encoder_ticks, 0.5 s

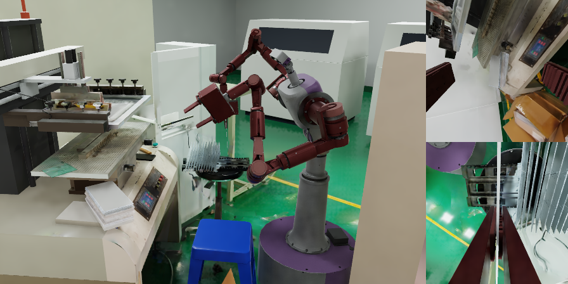R joints 76 45 -56 -108 120 68 -44, 332 -435 112, -7 1 -100, 99 -12 -8, 2. L joints -11 81 -52 -114 -22 115 23, 573 259 376, 84 -9 -53, -52 -35 -77, 91. Camera 651 1776 822, -10 -93 -34, -99 11 0
2917,2560,1408,817,3417,2824,1551,2,1922,2972,1457,755,1797,3360,2304,91

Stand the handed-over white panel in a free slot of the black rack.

2807,2592,1400,833,3357,2729,1583,0,1922,2972,1457,755,1797,3360,2304,92
